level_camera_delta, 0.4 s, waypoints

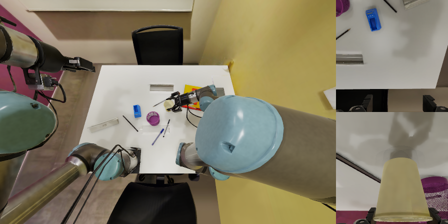R -3 671 305, -86 50 -6, 7 0 -100, 73. L -335 325 302, 1 86 50, -100 0 2, 73. Camera 764, 0 94 35, 100 0 0

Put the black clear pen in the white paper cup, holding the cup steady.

R500510501500500500499 L500500500500500500453
